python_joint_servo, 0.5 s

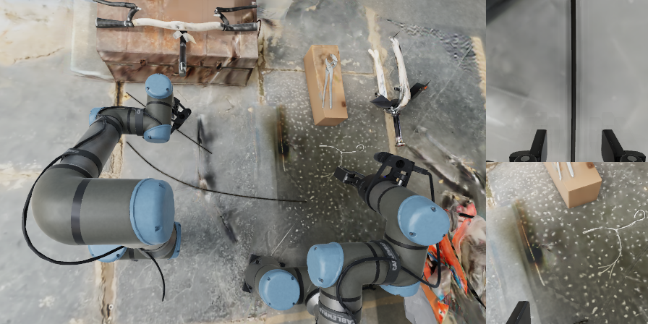R joints -73 -55 -112 -79 82 16, 372 -336 417, 46 -3 -89, -2 -100 2, 88. L joints -74 -100 -127 -42 91 125, 468 272 41, 0 0 -100, -95 31 0, 45. Camera 131 43 1131, 24 -9 -97, 28 -95 16
right.servo_j([-1.273, -0.955, -1.952, -1.378, 1.432, 0.275])
right.gripper.move(0.088)
left.servo_j([-1.283, -1.754, -2.208, -0.726, 1.583, 2.173])
left.gripper.move(0.045)

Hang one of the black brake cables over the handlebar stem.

left.servo_j([-1.286, -1.776, -2.220, -0.691, 1.583, 2.170])
left.gripper.move(0.013)
